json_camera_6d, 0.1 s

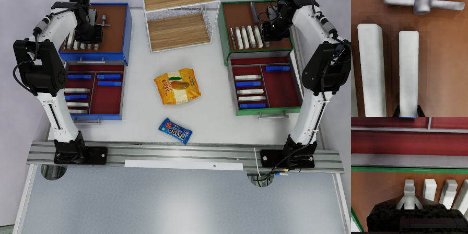R 394 -336 956, -2 6 100, -100 7 -2, 15. L -339 -324 955, 1 6 100, 100 3 -1, 15. Camera 898, 0 -35 -94
{"right": {"position": [0.394, -0.336, 0.956], "rotation": [0.076, 0.995, -0.060, -0.997, 0.075, -0.020], "gripper": 0.015}, "left": {"position": [-0.339, -0.324, 0.955], "rotation": [0.027, -0.998, 0.056, 1.000, 0.027, -0.014], "gripper": 0.015}}

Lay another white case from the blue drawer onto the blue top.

{"right": {"position": [0.394, -0.339, 0.955], "rotation": [0.075, 0.996, -0.050, -0.997, 0.074, -0.026], "gripper": 0.001}, "left": {"position": [-0.338, -0.326, 0.953], "rotation": [0.027, -0.998, 0.049, 1.000, 0.026, -0.014], "gripper": 0.002}}
